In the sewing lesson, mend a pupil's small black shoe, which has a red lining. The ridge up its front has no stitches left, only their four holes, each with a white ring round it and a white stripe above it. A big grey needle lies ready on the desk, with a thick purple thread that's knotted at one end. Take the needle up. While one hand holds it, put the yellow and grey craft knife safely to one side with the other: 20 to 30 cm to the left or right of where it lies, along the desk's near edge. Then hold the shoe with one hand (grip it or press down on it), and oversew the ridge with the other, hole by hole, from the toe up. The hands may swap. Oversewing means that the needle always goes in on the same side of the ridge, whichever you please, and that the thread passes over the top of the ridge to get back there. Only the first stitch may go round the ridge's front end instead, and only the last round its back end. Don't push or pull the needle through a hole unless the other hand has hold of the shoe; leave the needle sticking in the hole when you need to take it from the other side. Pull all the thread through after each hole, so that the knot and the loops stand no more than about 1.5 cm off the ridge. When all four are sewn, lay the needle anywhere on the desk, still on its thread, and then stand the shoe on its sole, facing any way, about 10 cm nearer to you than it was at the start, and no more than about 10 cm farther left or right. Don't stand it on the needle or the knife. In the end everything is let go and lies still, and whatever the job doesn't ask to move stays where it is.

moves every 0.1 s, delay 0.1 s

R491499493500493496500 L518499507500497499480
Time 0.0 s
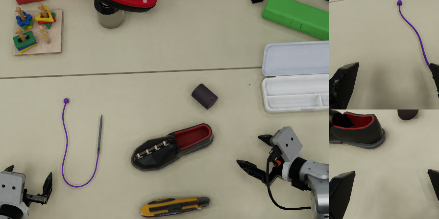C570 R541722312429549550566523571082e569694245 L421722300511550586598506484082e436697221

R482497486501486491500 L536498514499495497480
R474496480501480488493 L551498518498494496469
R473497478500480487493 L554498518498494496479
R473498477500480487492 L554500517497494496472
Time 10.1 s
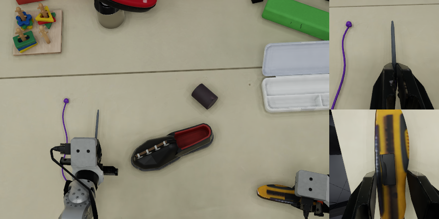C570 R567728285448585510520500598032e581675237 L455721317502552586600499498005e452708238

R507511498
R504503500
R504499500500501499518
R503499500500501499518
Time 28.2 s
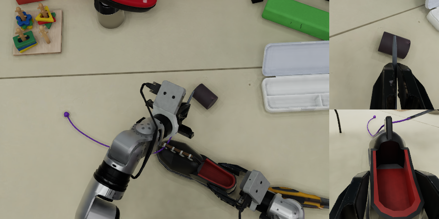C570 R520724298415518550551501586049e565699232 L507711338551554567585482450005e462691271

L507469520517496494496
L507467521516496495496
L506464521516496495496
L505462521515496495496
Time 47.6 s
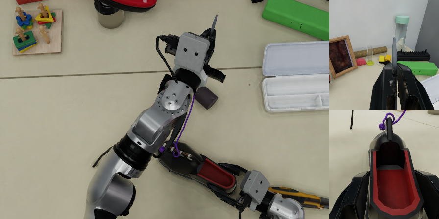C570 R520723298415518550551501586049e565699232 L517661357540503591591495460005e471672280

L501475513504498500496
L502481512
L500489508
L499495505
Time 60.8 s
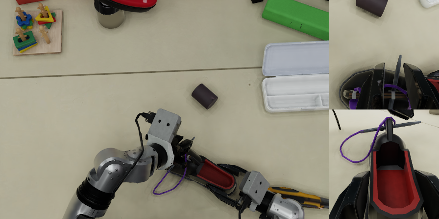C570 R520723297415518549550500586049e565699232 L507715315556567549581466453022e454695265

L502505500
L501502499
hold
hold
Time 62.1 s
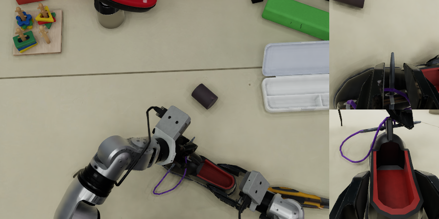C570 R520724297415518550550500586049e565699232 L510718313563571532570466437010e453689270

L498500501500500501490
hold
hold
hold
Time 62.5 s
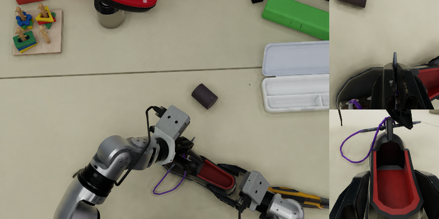C570 R520724297415518549550500586049e565699232 L509718314562571532571467438005e453689270

L499499501498496500496
L498500503496492501496
L498500504494488502496
L498501504493487502496
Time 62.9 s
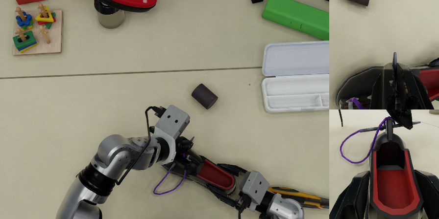C570 R520724297415518550551500586049e565699232 L509718314558574534575466444005e455689271

L503500509495491500496
L506499512498496499496
L507498512
L505498509
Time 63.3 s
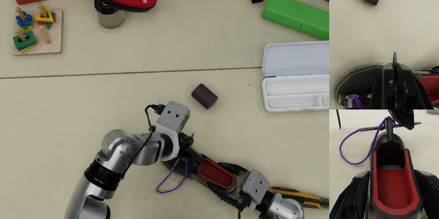C570 R520724298416518551552500586049e565699232 L510718317556576534579464450005e458689272

L503499505
L501499503
L501499502
L501499502501499500517
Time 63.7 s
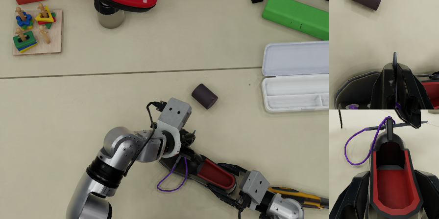C570 R520724298415518550551500586049e565699232 L510718318556576534579464450005e458688273

L501499502501499500517
L501499502501499500513
hold
hold
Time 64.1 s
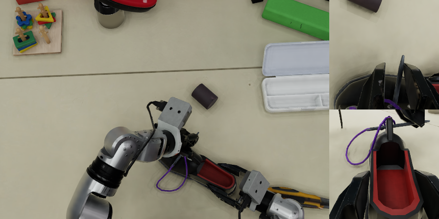C570 R520724298415518550551500586049e565699232 L510718318556575535579464451020e458688273

hold
hold
L497500497501499500500
L495499494502498500500
L495499491501498499500
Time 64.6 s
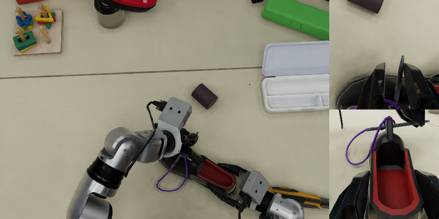C570 R520724298415518550551500586049e565699232 L510718318555575537580465451020e458689272

L494499492501498499500e489506493
L494500492501498499500e489505493
L494500492501497499500
L497501491
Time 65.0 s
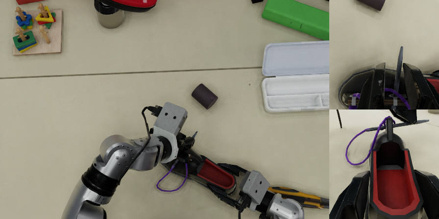C570 R520724298415518550551500586049e565699232 L508717315554573541581466453020e455691269

L497500495
L497501498
L498502498
L498502498
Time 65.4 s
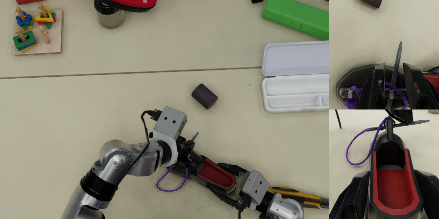C570 R520724298415518550551500586049e565699232 L508716314554573541581466453020e455692268

L498502499
L498503499
L499502499
L499502499
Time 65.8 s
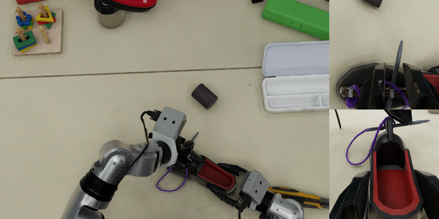C570 R520724298415518550551500586049e565699232 L508717314554573541582466453020e455692268

hold
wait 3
L501501499501506499500
L502501498502511499500
L501503499503515501500
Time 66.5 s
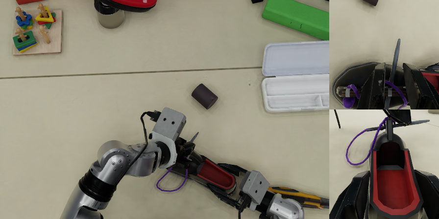C570 R520724298415518550551500586049e565699232 L508717314558572538578464449020e454692268

L504502497503517501500
L502503498502511501500
L501502499501505501500
L500501500500502501479
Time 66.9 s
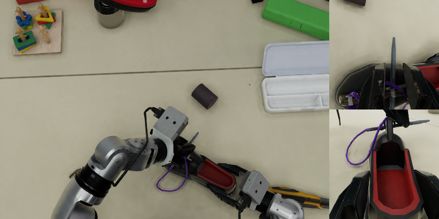C570 R520724298415518550551500586049e565699232 L509717313563571532570465438020e452689270

L499502500500501502479
L499501500500500502491
L500501499
hold
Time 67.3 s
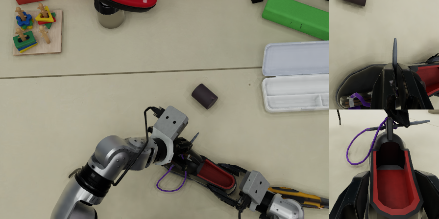C570 R520724297415518550551500586049e565699232 L509717313562571532571466438005e452688270

hold
L499501500498496502496
L498502501495492503496
L497502502493489503496
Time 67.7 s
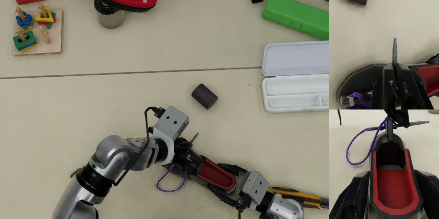C570 R520724297415518550551500586049e565699232 L508718313558574533575467443005e454689271

L498502501492488502496
L504501509494491501496
L510499517497495500496
L514499524
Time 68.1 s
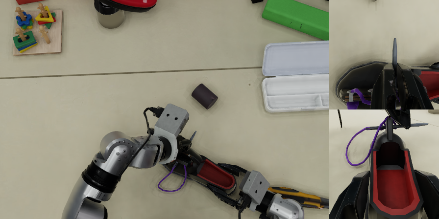C570 R520724298415518550551500586049e565699232 L509718316554578533580465451004e458688272

L515499526
L515499527
L515499527
L509500519
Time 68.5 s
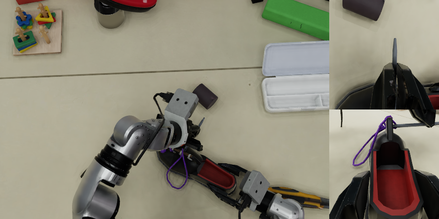C570 R520724298416518550551500586049e565699232 L514718324554578532580465451004e463682277

L503501511
L499500505
L501497504
L502491507510498498496
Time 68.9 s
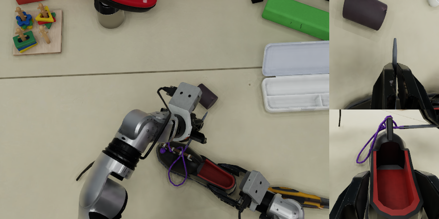C570 R520724297415518550551500586049e565699232 L515719326554578532580464453004e465680278

L502485510517496496496
L505477514523495494496
L506471518525494494496
L508466524525493495496
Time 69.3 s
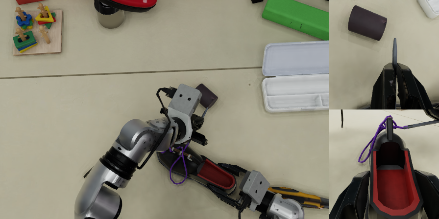C570 R520724298415518550551500586049e565699232 L516714329554568549581472449004e463684276

L507463528525491496496
L507458531524490496496
L509453532524491496496
L508445532524491496496
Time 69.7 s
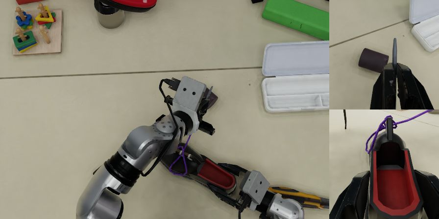C570 R520724298416518550551500586049e565699232 L519702338550550570585483451004e465684276

L504443532522490497496
L502441529520490497496
L501439528519490497496
L501449525515492497496
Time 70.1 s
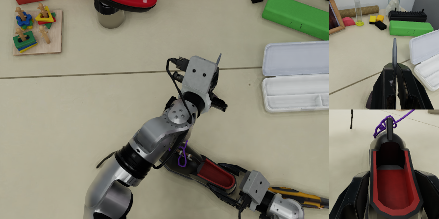C570 R520724298415518550551500586049e565699232 L521683348544531585590492456004e470678279

L502459523511493498496
L502472519506496499496
L502479517503498499496
L499488512
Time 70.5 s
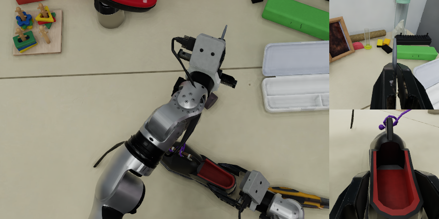C570 R520724298415518550551500586049e565699232 L522672355540524589592494461004e475670280

L499493506
L498495502
L500493501
L500493501
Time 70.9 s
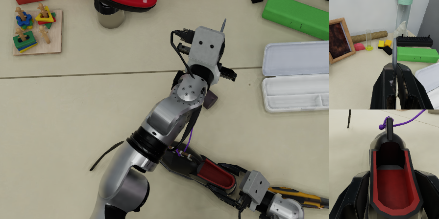C570 R520724298415518550551500586049e565699232 L522672356539524589592494461004e476668281

L500494501
L500495501
L500496501
L500497500
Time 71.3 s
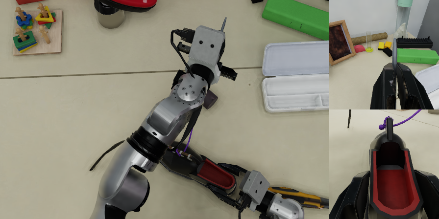C570 R520724298415518550551500586049e565699232 L522671356539522589592494461004e476668281

hold
hold
hold
hold
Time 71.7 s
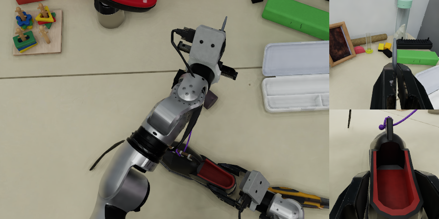C570 R520724298415518550551500586049e565699232 L522670356539522589592495461004e474669281

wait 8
L497487482504501497496
L494474465507503494496
L494462449510506492496
L497458443510508491496
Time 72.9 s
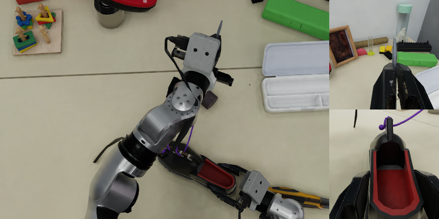C570 R520724298415518550551500586049e565699232 L519664348541514590591494459004e469674280

L490466441507510493496
L484475441504512495496
R500500500500501500490 L478486440501514498496
R500499500500503500490 L477493440499515498496
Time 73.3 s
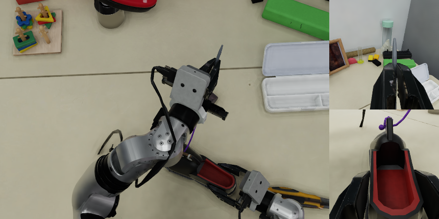C570 R520724297416518550551500586049e565699231 L514654325554505584584492446004e459681276

R500500500500504500490 L473506444497514499496e476520486
R500499500500504500490 L470517447495513499496e470522479
R500499501500504500490 L467524451494512500496
R500499501501504500490 L467526452494511500496
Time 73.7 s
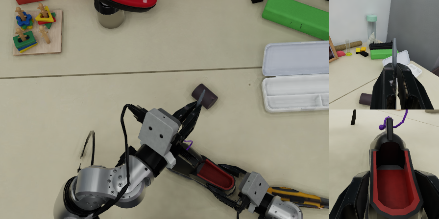C570 R520724297418518554555501583049e565700230 L503661307565510575576490435005e446686266

R501500501501505500490 L473535459491510501496
R501500500501505500490 L478542466489508501496
R501499501501503499490 L489547479486506500496
L489554492486500504496
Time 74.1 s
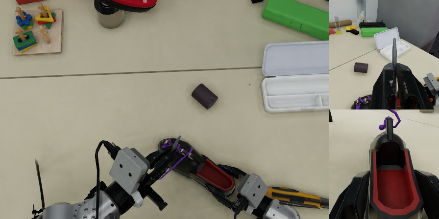C570 R520724297420518558559501581049e564700229 L497674295572520567570483430005e436691253

L492560500485498507496
L493564502483498509496
L497560503480500510496e503506491
L500555502478501510496e501500502
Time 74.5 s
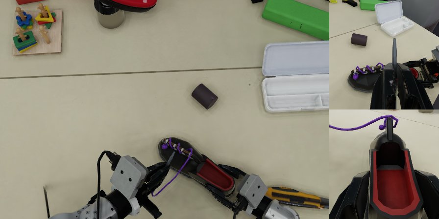C570 R520724297420518558559501581049e564700228 L496695296568540561572476435005e438697247

L505547500477503509496
L508541500476503508496
L511537497475504508496
L511536496475504508496
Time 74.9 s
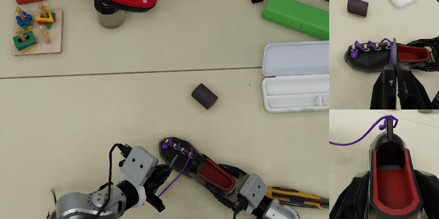C570 R520724298421518558559500581049e564700228 L498706297566558549572470438005e439695252

L511535495475505508496
L511534496475505507496
L506524495482503505496
L502515495489500502496
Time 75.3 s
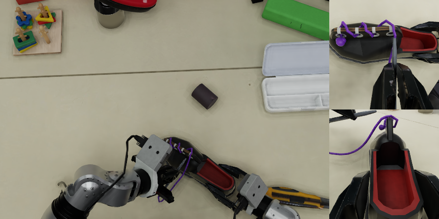C570 R520724298421518558559500581049e564700228 L502715297562572529572462442005e442693259

L500506495495499500496
L500502498
L501502498498500498496
L501502498
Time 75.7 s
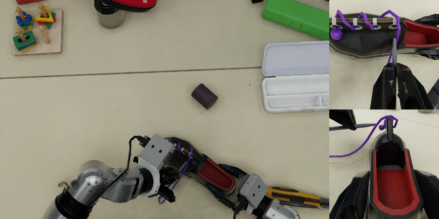C570 R520724298421518558559500581049e564700228 L502717296562574527572461443004e443693260

hold
hold
hold
hold
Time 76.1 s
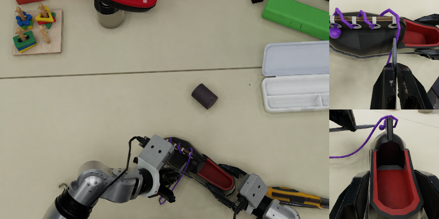C570 R520724298421518558559500581049e564700228 L502717296563573527572459443004e444694260

L502501502500499499496
L504502505501499499496
L506502508
L507500510
L508499511
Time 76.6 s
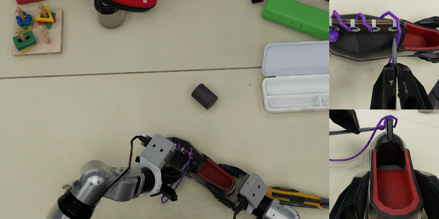C570 R520724298421518558559500581049e564700228 L504717298563573528572459444004e445694261

L508498511
L505499508
L505499507503499498496
L505499507505500497496
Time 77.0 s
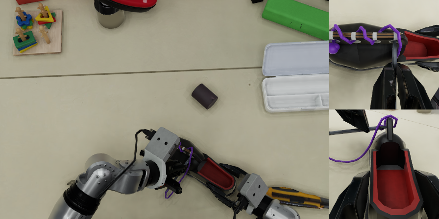C570 R521724298421518559560500580049e564700228 L505717301563572528572459444004e447694263

L506499508506500496496
L506499508506500497496
L506499508506500496496
L506499507505500497496
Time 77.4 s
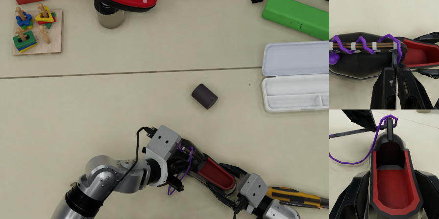C570 R521724298421518559560500580049e564700228 L507717303567567532570459441004e448694262

L504499504503500498496
L502500502
hold
hold
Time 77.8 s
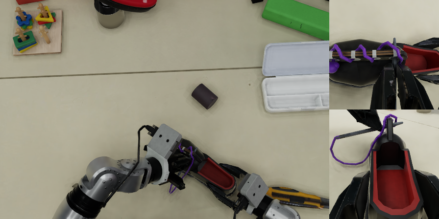C570 R521724298421518559560500580049e564700228 L508717304568566534569459441004e448695262

L501500501501500500514
L501500501501500500513
L501500500501500500510
hold
hold
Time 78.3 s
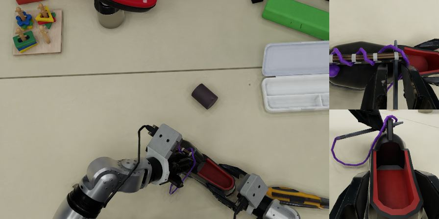C570 R520724298421518558559500581049e564700228 L508717305567565534569459441016e448695262

hold
hold
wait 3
L495502493503498498500
L489503486506496495500
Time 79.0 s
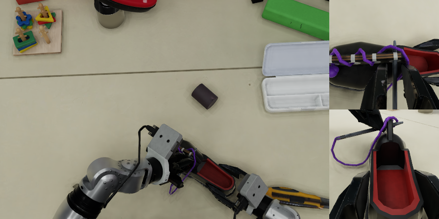C570 R520724298421518558559500581049e564700228 L508718304567565535570460441016e446696259

L485502482509495493500
L485497484511494492500
L486496484511494492500
L486497483511494492500
